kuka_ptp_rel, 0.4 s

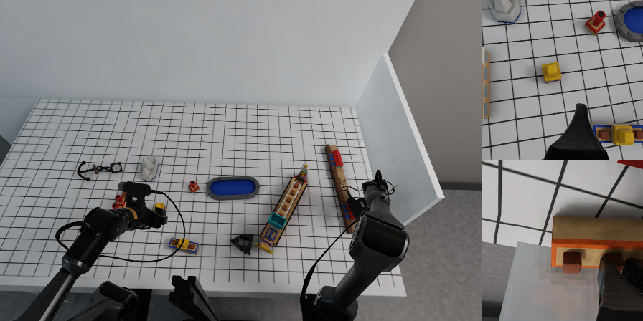R joints -24 104 -60 -32 35 -105, 325 -517 50, 11 -41 -90, 97 25 1, 13. L joints -21 53 -48 1 58 -12, 223 218 195, 51 -18 -84, -18 -98 10, 56. Camera -101 -35 988, 54 0 -84, 3 -100 2

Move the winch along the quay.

R: PTP_REL {A1 0.32, A2 -2.67, A3 -3.16, A4 3.58, A5 5.47, A6 -3.93}
R: GRIP(0.0)
L: GRIP(55.5)
